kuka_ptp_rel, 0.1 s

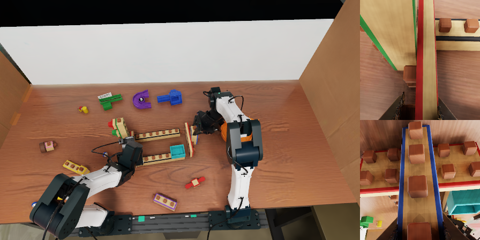R joints 7 114 89 -64 -35 93, 369 -120 108, -5 56 -83, -100 -10 -1, 31. L joints -30 77 23 4 -24 -28, 296 169 52, 72 8 -69, 12 -99 1, 27. Camera -150 -30 964, 56 -2 -83, -4 -100 0

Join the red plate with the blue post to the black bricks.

R: PTP_REL {A1 0.05, A2 -0.10, A3 -0.08, A4 -0.02, A5 -0.03, A6 -0.02}
R: GRIP(0.0)
L: GRIP(0.0)
